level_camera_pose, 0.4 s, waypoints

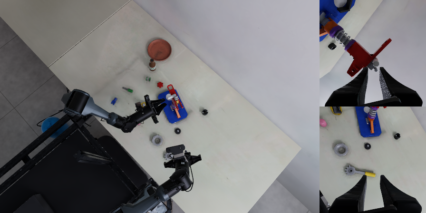R 103 1115 83, 10 87 49, 96 -22 19, 25. L 12 1150 340, 81 17 56, -28 -72 64, 23. Camera 1337, 0 96 27, 100 0 0
R526779271510587549596478519025 L503787335581517556472428564023

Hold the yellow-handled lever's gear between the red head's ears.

L502787335581518556471429564023
